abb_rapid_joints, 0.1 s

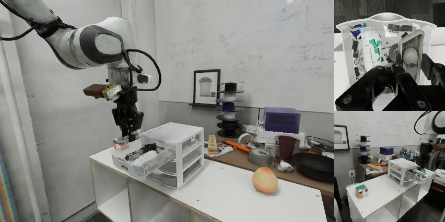R joints 7 5 -4 -128 2 134 3, 533 34 199, 0 2 -100, 2 100 2, 34. Camera 224 -394 381, 75 63 -19, 64 -77 -5
MoveAbsJ [7.3,4.5,-4.2,-128.3,1.7,133.8,2.6], vmax, fine, tool0;
g_MoveTo 34.4;

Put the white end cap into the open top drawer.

MoveAbsJ [7.3,5.7,-4.2,-126.6,0.1,133.0,3.3], vmax, fine, tool0;
g_MoveTo 0.0;
